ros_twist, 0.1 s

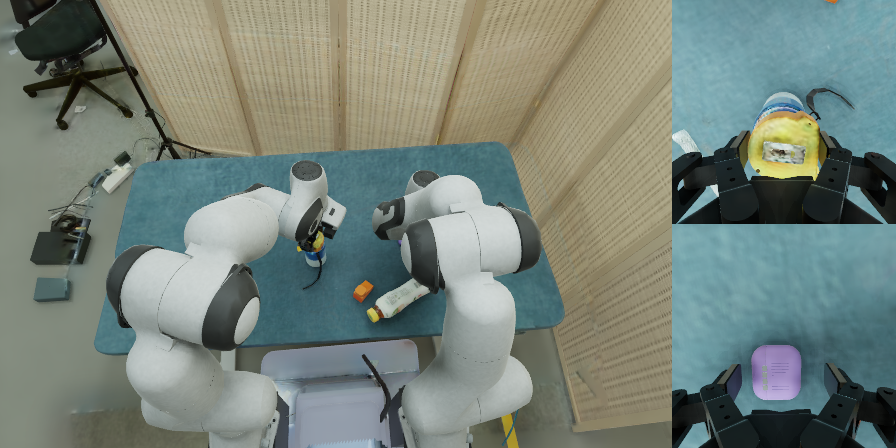R 505 -236 27, -1 0 -100, -98 20 1, 74. L 455 59 141, 0 0 -100, -91 41 0, 57. Camera -110 2 1204, 50 -1 -87, -2 -100 -1

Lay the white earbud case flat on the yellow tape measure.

right_twist: {linear: {x: 0.002, y: 0.001, z: -0.004}, angular: {x: 0.00, y: 0.00, z: 0.00}}
right_gripper: {position: 0.074}
left_twist: {linear: {x: 0.000, y: 0.000, z: 0.000}, angular: {x: 0.00, y: 0.00, z: 0.00}}
left_gripper: {position: 0.017}
